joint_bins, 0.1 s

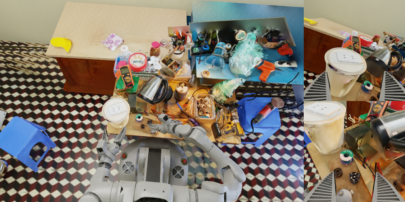R joints -52 -43 -33 -132 56 -67 -7, 476 23 126, 44 56 -70, 79 -62 0, 88. L joints 142 -18 -9 -168 -17 31 -12, 356 252 242, 93 -2 -35, 10 -94 33, 119. Camera -15 20 1403, 45 2 -89, 8 -100 2

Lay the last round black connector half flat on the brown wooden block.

127 128 130 127 129 126 127 217 128 128 128 128 128 128 128 253
